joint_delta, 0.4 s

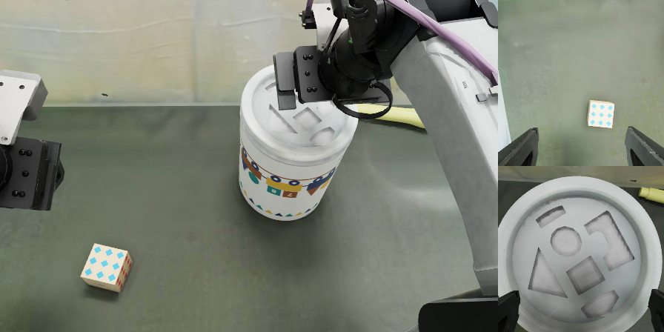R joints 13 93 104 -76 4 6, 360 -158 297, 43 3 -90, 10 -99 2, 89. L joints -9 65 80 -78 0 0, 236 194 293, 46 -6 -89, -15 -99 -1, 60. Camera -3 -3 713, 50 -11 -86, -5 -99 10

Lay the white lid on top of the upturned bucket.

R446463444541476457501 L500500500500500500501
